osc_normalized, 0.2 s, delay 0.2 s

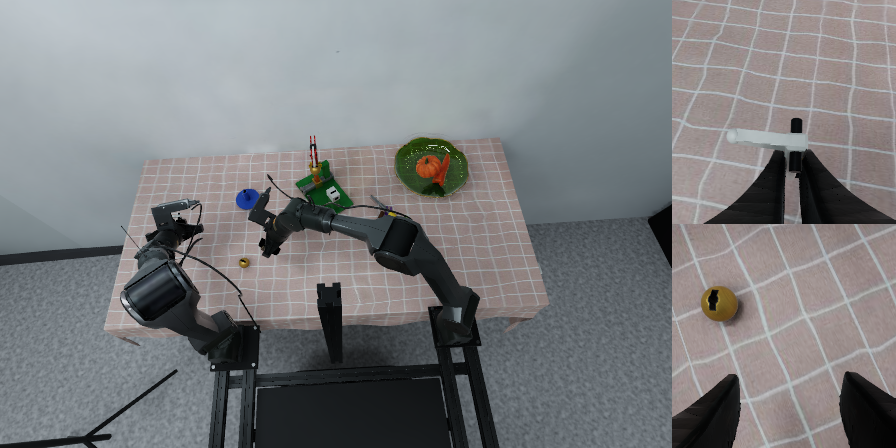R 257 177 89, 13 42 -90, 91 -41 -6, 54. L 318 422 116, 73 9 -68, 12 -99 0, 6. Camera -187 8 1011, 46 -2 -89, -8 -100 -2

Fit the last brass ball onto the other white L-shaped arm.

[-0.058, 0.060, -0.032, 0.004, -0.009, 0.009, -0.09, 0.000, 0.000, 0.000, 0.000, 0.000, 0.000, 1.00]
